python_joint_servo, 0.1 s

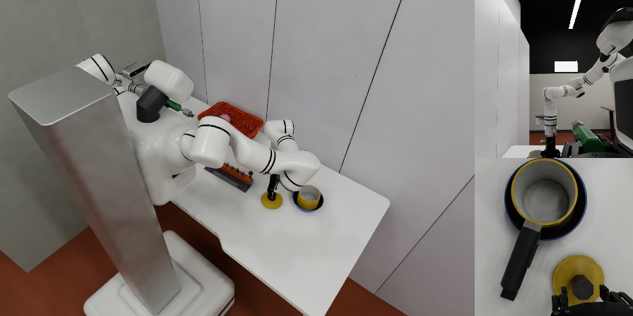R joints 34 81 -123 -92 -122 -86 -62, 290 -259 56, 0 0 -100, -97 -26 0, 50. L joints -17 -75 -44 -39 6 -113 134, 218 195 324, 0 -99 10, -100 0 -1, 28. Camera -392 -618 1027, 55 43 -72, 62 -79 0
right.servo_j([0.593, 1.422, -2.152, -1.606, -2.126, -1.496, -1.076])
right.gripper.move(0.050)
left.servo_j([-0.290, -1.304, -0.762, -0.687, 0.113, -1.980, 2.336])
left.gripper.move(0.028)

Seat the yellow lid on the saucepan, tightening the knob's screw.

right.servo_j([0.572, 1.460, -2.181, -1.546, -2.165, -1.439, -1.102])
right.gripper.move(0.046)
left.gripper.move(0.001)
